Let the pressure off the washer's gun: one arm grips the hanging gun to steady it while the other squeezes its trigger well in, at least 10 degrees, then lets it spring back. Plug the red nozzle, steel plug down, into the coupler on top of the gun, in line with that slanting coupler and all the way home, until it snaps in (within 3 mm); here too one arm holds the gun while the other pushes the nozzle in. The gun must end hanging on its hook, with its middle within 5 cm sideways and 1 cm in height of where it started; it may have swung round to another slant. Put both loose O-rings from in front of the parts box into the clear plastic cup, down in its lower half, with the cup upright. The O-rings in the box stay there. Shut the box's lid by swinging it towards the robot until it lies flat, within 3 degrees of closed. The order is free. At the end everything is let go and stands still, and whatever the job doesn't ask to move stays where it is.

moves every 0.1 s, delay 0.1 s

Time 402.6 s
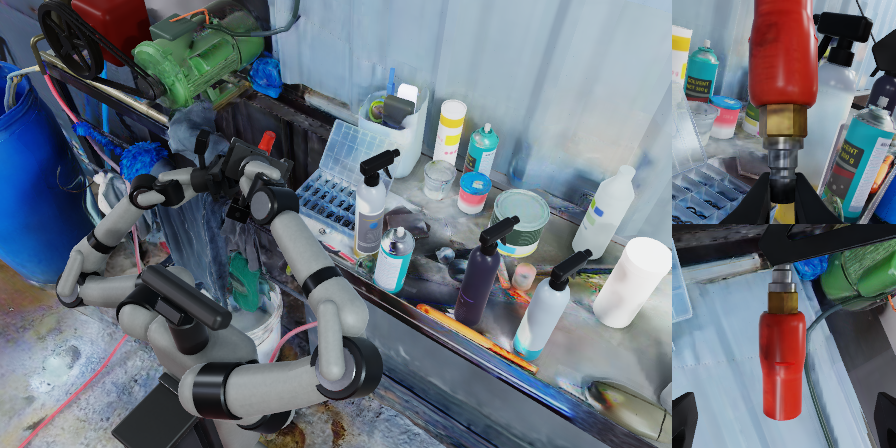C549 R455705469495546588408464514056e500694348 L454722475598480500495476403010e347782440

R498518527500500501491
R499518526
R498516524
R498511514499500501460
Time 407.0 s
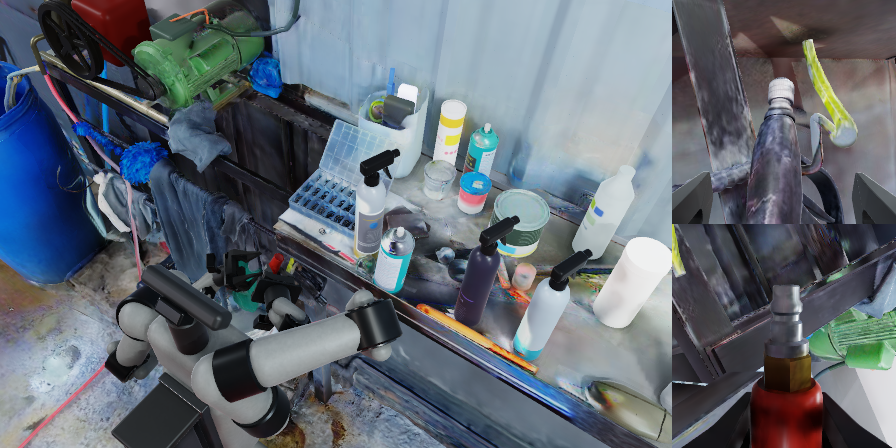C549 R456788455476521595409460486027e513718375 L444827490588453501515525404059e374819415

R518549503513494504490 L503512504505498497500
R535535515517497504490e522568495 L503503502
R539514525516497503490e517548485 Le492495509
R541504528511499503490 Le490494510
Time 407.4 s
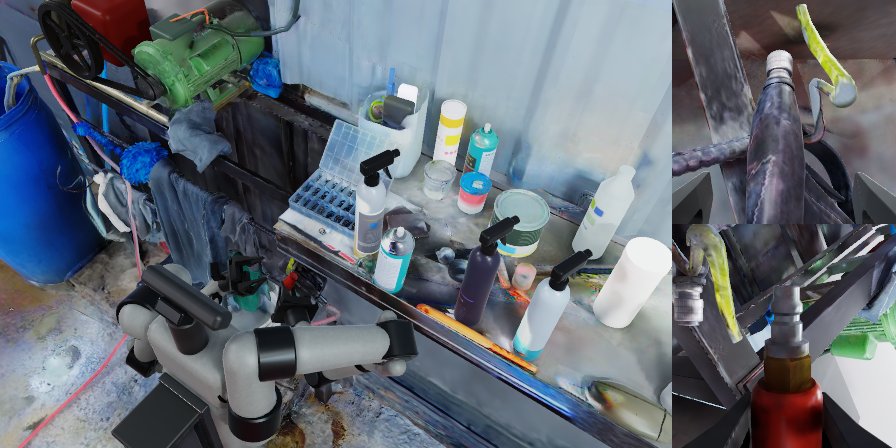C549 R466801462470499595413460472027e522741381 L446829491586449500517529406059e381820419

R541504527504500501490 L498501502
R537499530 L497501503
R526498523e504508495 L498501502
R523499518e504509495 L498501501e494496507
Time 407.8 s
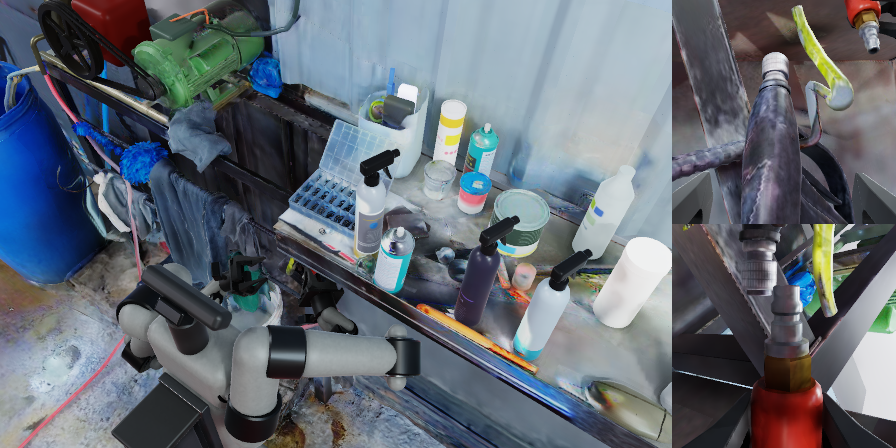C549 R482800475471495596413460472027e524747379 L446829491586449499516529406059e379819421

R511504505 L498501501e494496507
R504503499 L498502501
R499500498 L498501502
R498500498 L498501501
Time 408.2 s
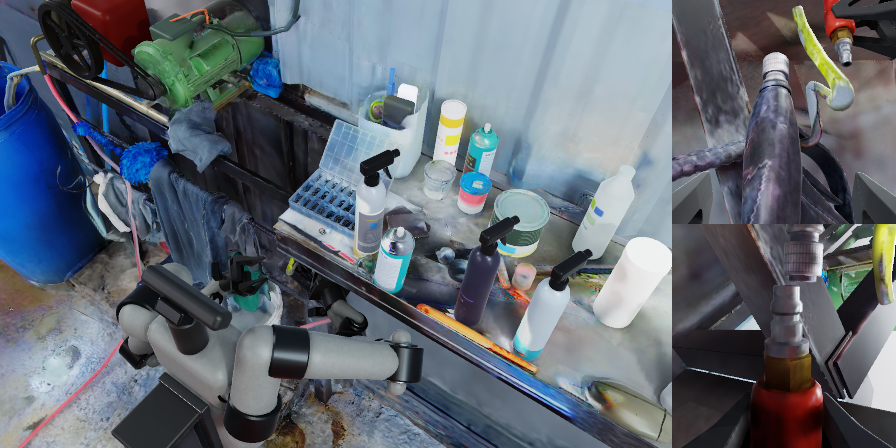C549 R485801477471496596413460472027e525749377 L446829491586450499516529406059e378819422

R498500498 L498501501
R499500498 L498501501
R498500498 L498501501
R499500498 L498501501
R499500498 L498501501
R499500498
R498500498
R499500498
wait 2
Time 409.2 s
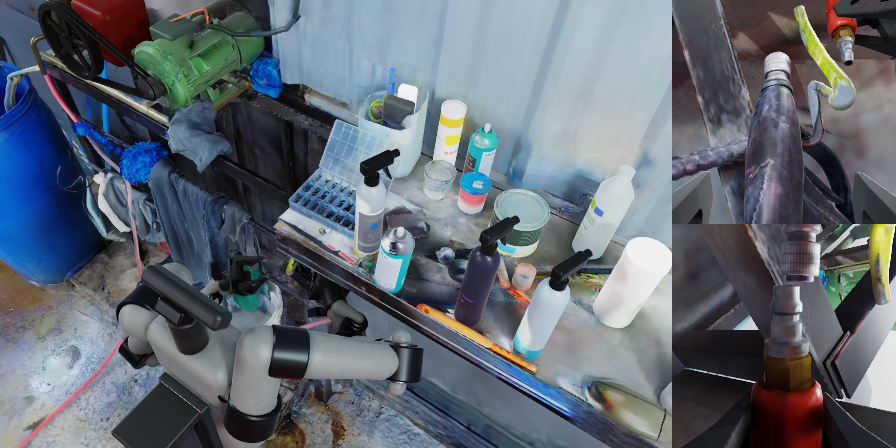C549 R484801477471496595413460471027e525749378 L446829491586450500517529406059e379818423

R499498503501498502490 L509500502
R499496508500498504490 L519499504
R500493513500498505490 L527496505
R498492514500498506490 L530493505
R498493515500498506490e502512499 L529494506
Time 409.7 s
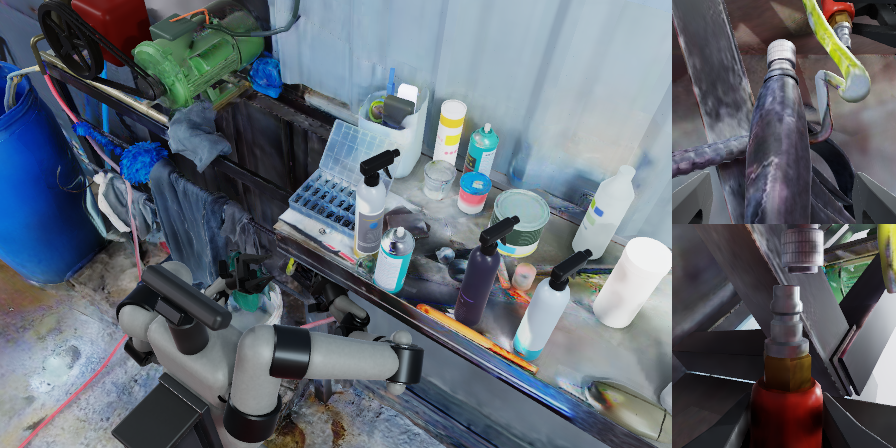C549 R486799481470494595416454470027e525751378 L453829494587450501517529406059e382819425

R496494514499497506490e502514498 L529495505
R496495512500497505490 L528496504
R496496510500497504490 L526496504
R495495512500498503490 L517497502500501499460
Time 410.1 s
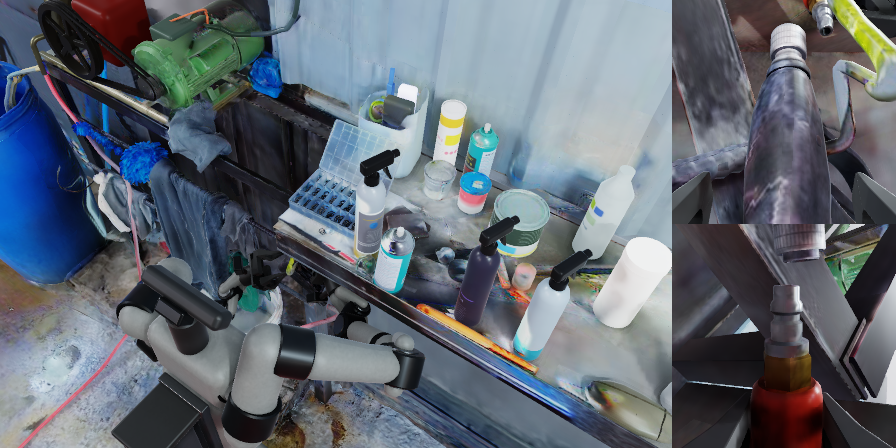C549 R485797486467493594420448469027e525754379 L462828496587450501518529406059e388819428

R495494512 L508497500500501499460
R495496511e500511500 L503499499500500500460
R496496511e501513499 L502500498501501500465
R497500506 L502500499500501500465
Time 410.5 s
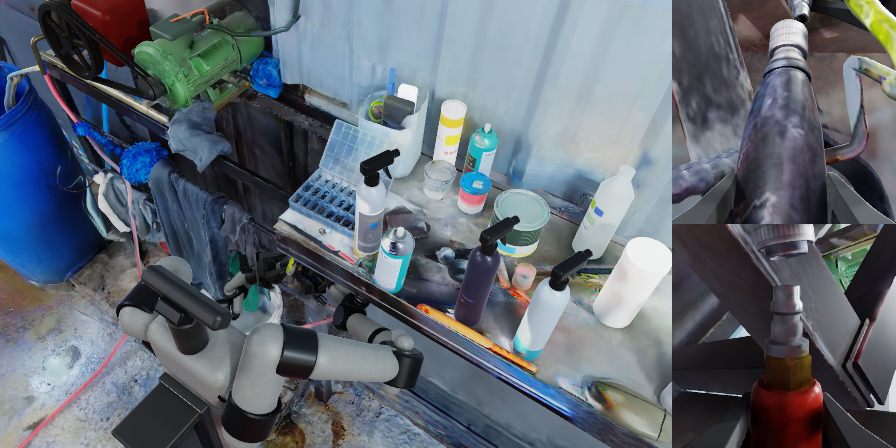C549 R484794492467492594421448467027e525756380 L464827497587450501518529406036e390819429

R496503500 L502500498500501500465
R496502499 L502500498
R497500499 L502499498
R497500499 L502500498
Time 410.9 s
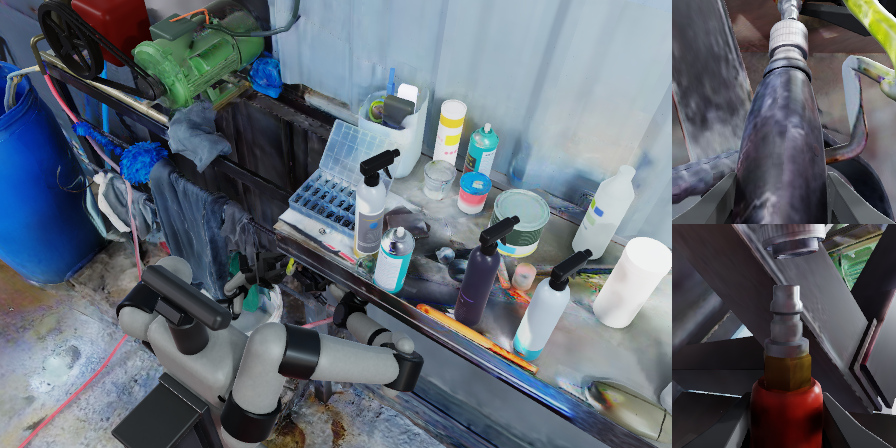C549 R484796492467492594421447468027e525758380 L464827497587450501518529406036e390819429

R497500500 L502499499
R496500500 L502499499
R496500500 L502499498
R497500499 L502500498
R497500499 L502499499
R497500500 L502499499
R497500500 L502500498
R497500500 L502500498
R494500499 L502500498
R491500499
R491501499
R493503499
R494503500e500512496 L502499499
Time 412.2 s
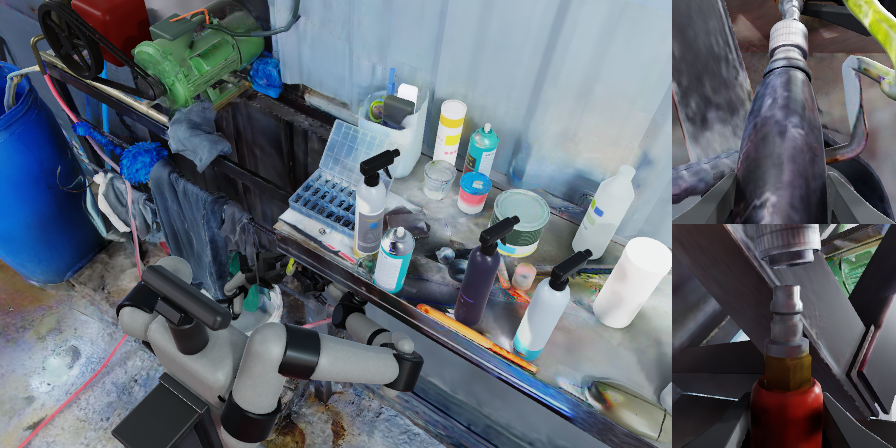C549 R483796492467493594421447468027e525759380 L464827497587450501518529406036e390819429

R495505499e500514495
R497504499
R501504499
R500503500
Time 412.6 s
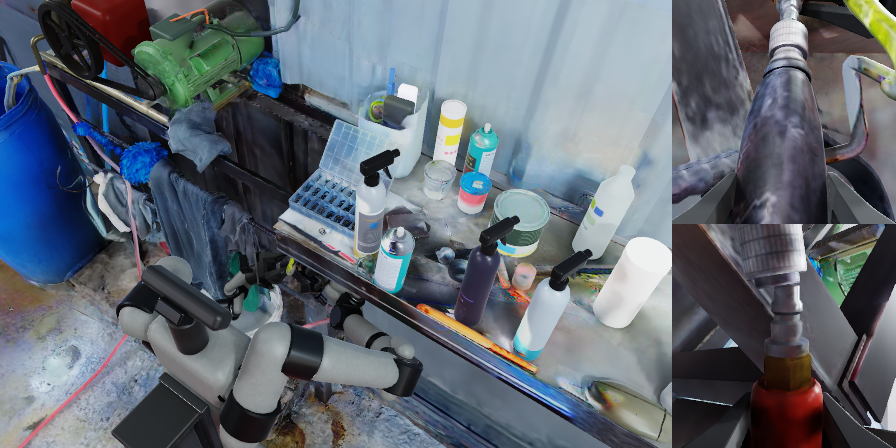C549 R481797492466492594421447467027e525762379 L464828497587450501518529406036e390819429

R501504500
R500503500e501509495
R501504500e501510494
R500505499
R497503500
R498501501
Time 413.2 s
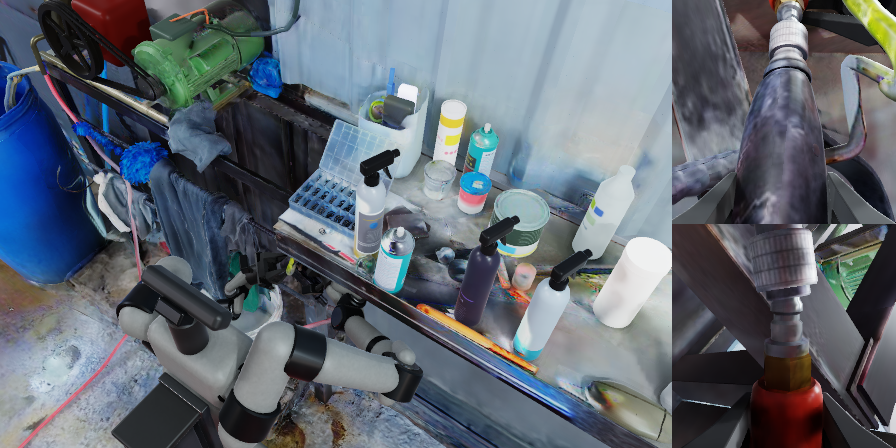C549 R482798492466493594422447467027e525764378 L464828496587450500517529406036e390819429

hold
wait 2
R498500500500502497490
R497499500501503494490
R497497500501503492490
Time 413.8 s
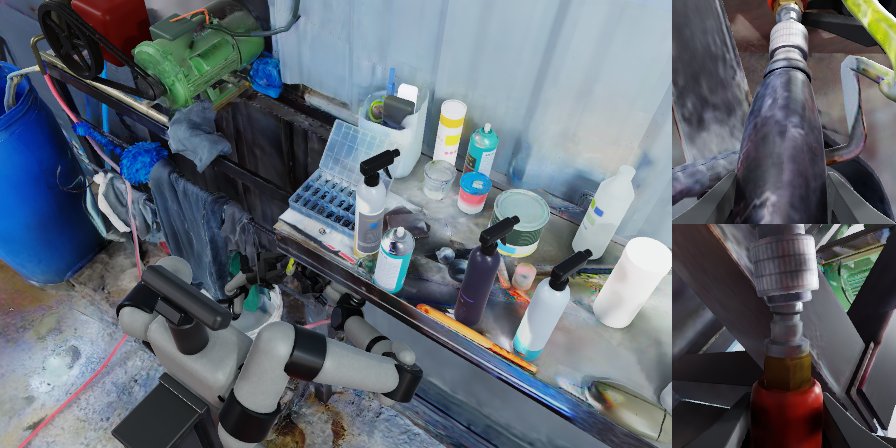C549 R481799492468493594419450469027e525764378 L464827496587450500517529406036e390819429

R496497499501503491490
R496498500501502494490
R496499501502501497490
R497502501
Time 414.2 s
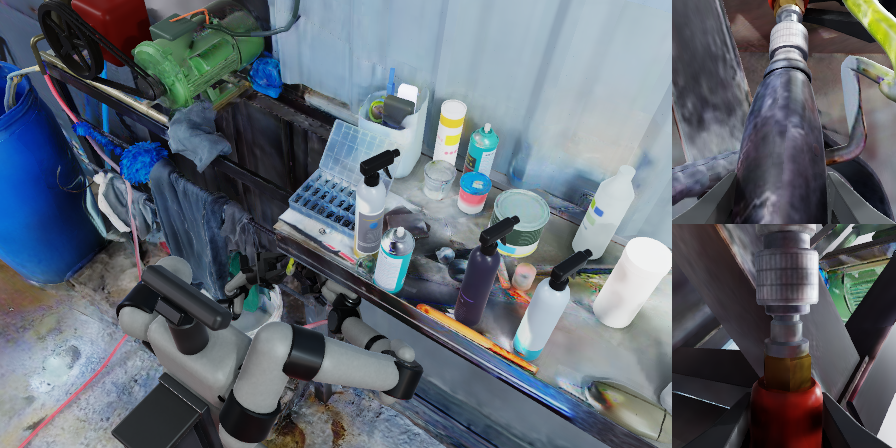C549 R480799492470495595414457471027e525763378 L464827496587450500517529406036e390819429

R495503501
R495504501
R495505501
R494507500
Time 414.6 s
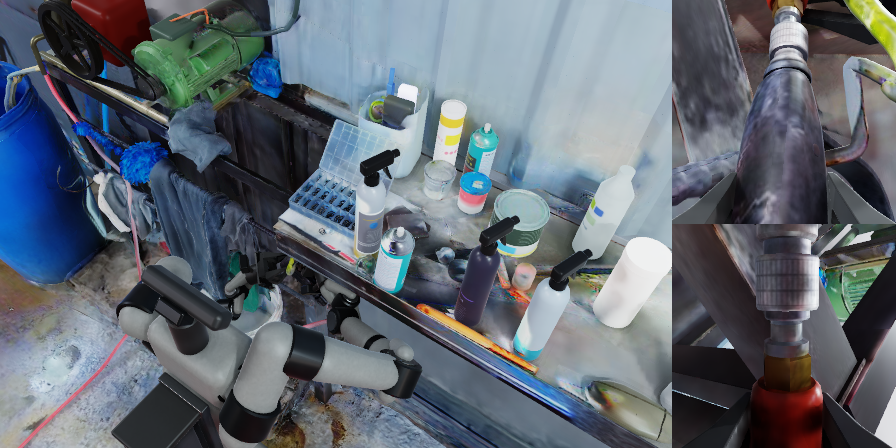C549 R479799492470494595414459470027e524764379 L464827497586450501518529406036e390819429

R493508499
R492509499
R491511499e498510499
R491511499e498509499
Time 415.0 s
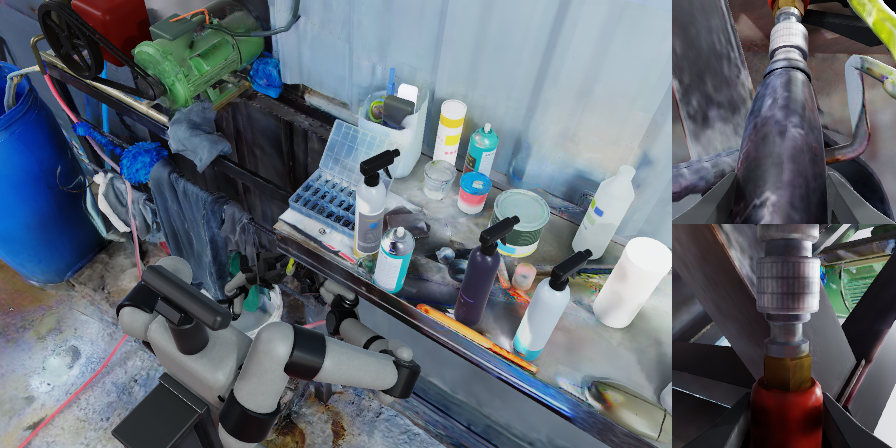C549 R479799493471491595413460470027e524765379 L464828497586449501518528406036e390819429

R492511498497499501490
R492511498496499500490
R492511498496499500490
R494509498497499500490
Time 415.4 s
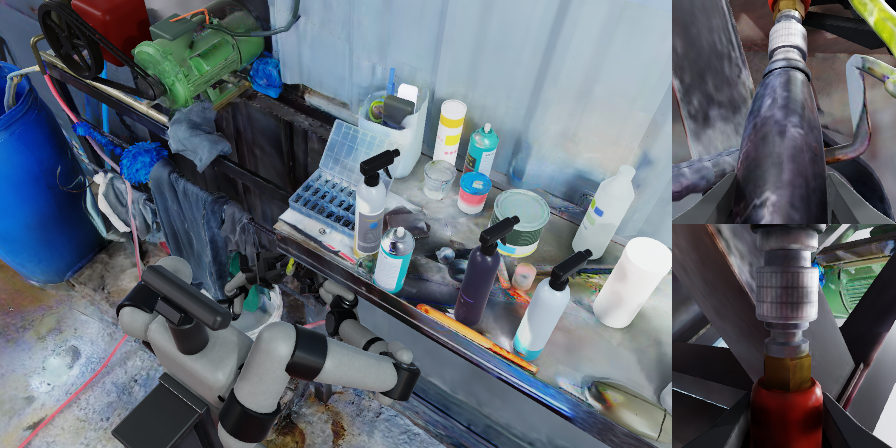C549 R479800493471492595413460470027e524766379 L464828497586450501518528406036e390819429

R495508498
R494507498
R493507498
R494507498
R494507498
R494507498
R494507498
R494507498
R493507498
R493507498
R496504498
R497501498
R500499499
R501496500
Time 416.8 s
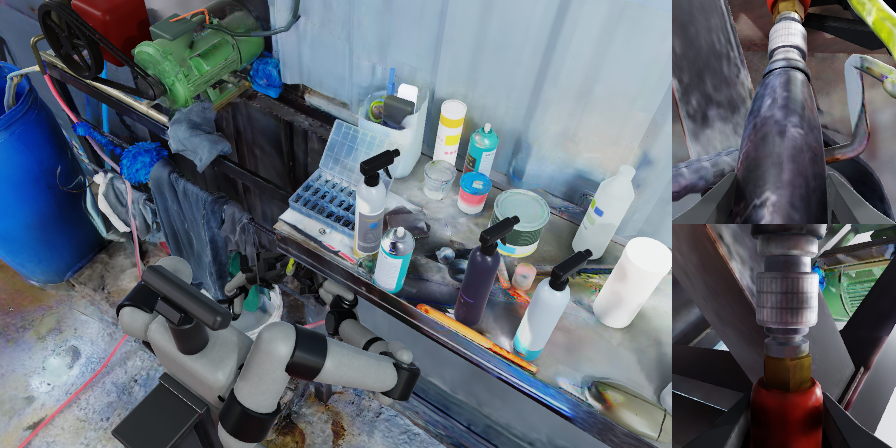C549 R479800493470493595413460470027e524766379 L464828497586450501518529406036e390819429

R501497500
hold
hold
R498500499
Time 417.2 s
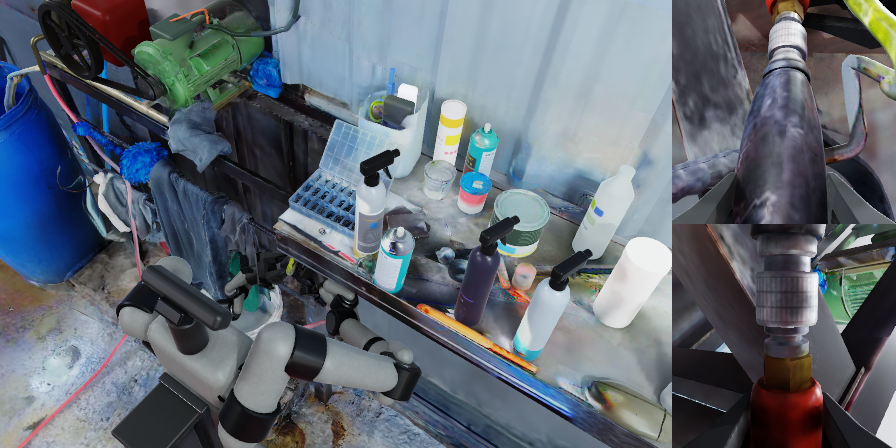C549 R479800492470494595414459471027e524765379 L464828496586450501517529406036e390819429

R498500499
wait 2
R497502500
R496504501
R498504501500500501524
R497501501500500501524
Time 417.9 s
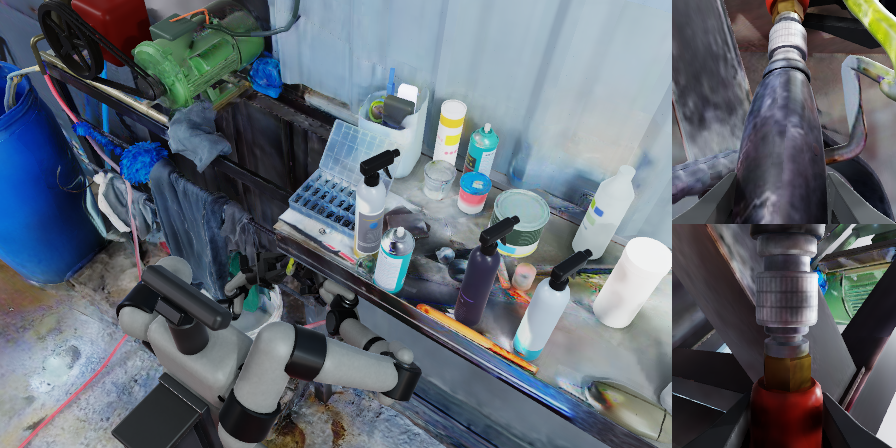C549 R479800492470494595414459471028e524765379 L464828496586450501517529406036e390819429

R497501501500500500522
L499501502
L499501502
L499501502
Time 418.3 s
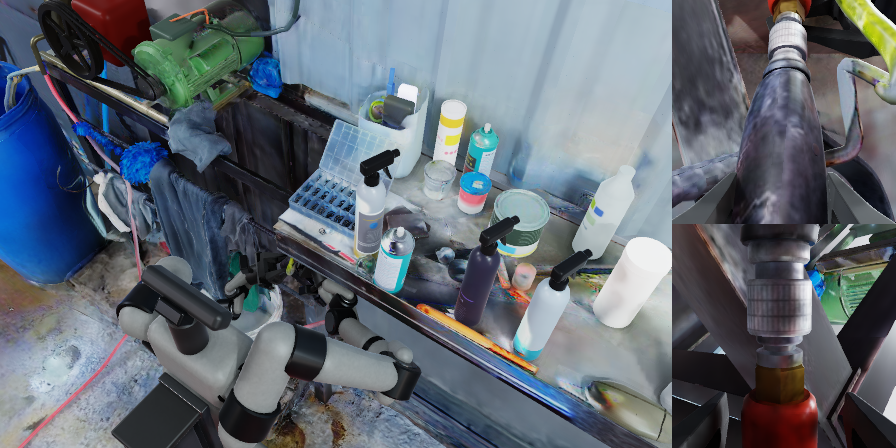C549 R478800493470494595414459470050e525765378 L464827496587450500517530406036e390819429

L499501502
R505502486 L499501502
R509503473 L499501502
R513508460500501492528 L499500502
R514511457500502485528
R510518468499506472517
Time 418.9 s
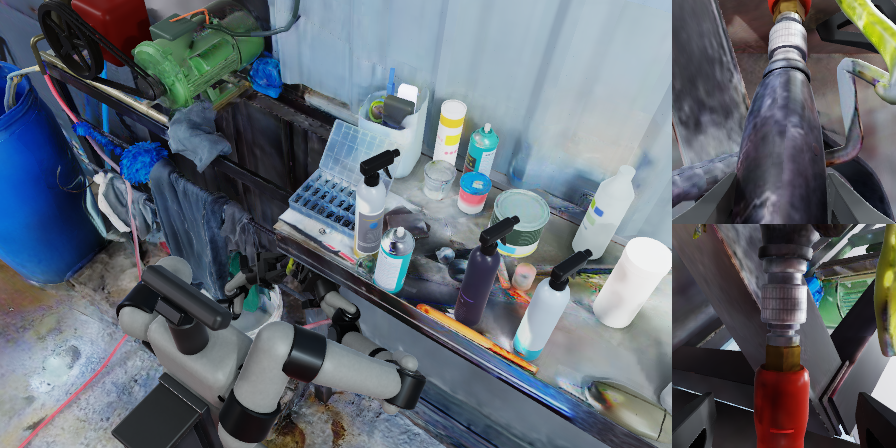C549 R481805479470499595410466472075e526760373 L464827496587450500517530406036e390819429

R507521481499508462500 L499501502
R501521489500508458500 L499501502
R500522492499507458500e479444552
R497519496500506457500
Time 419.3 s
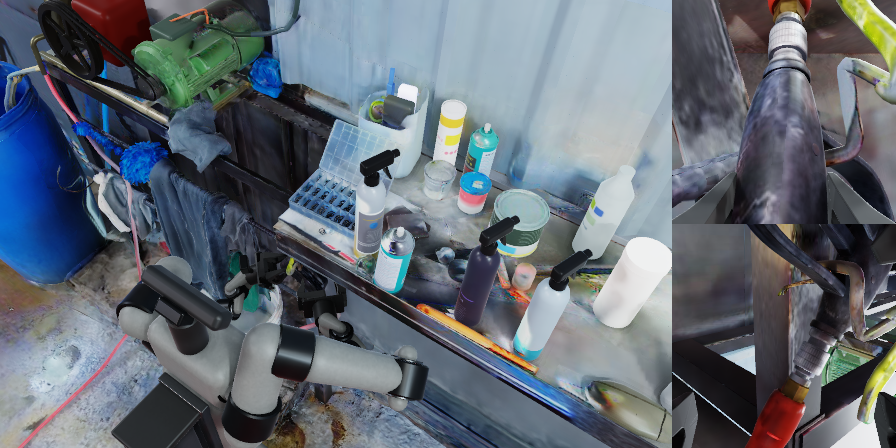C549 R483820469488517598403518484077e523748377 L464827496587450500517530406036e390819429

R495510505502505456500
R483520513500510461500
R477536512497515466500e475523543
R468541519496519482500e481549535
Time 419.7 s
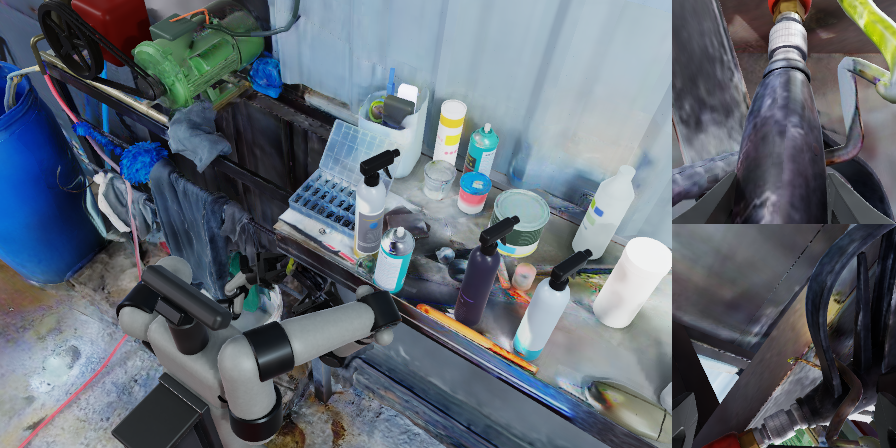C549 R483828473515517597429571499077e511742398 L464827496587450500517530406036e390819429

R462539525498520496500
R471530524500517501500
R478525516500513502500
R487513508500507502500
